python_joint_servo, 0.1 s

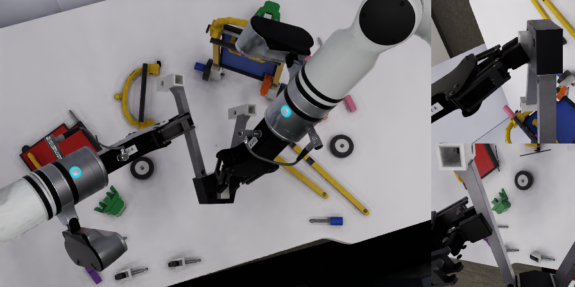R joints 56 89 -122 -68 102 76 40, 292 -4 251, -24 56 -79, -11 -83 -55, 14. L joints -23 -88 115 81 -114 -43 195, 386 38 275, 33 -85 -41, 28 50 -82, 16. Camera 163 50 978, 25 -7 -97, -27 -96 0
right.servo_j([0.974, 1.559, -2.131, -1.188, 1.776, 1.320, 0.699])
right.gripper.move(0.014)
left.servo_j([-0.407, -1.543, 2.010, 1.417, -1.997, -0.745, 3.408])
left.gripper.move(0.016)

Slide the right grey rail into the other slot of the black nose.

right.gripper.move(0.000)
left.servo_j([-0.395, -1.543, 2.015, 1.429, -1.993, -0.741, 3.410])
left.gripper.move(0.000)
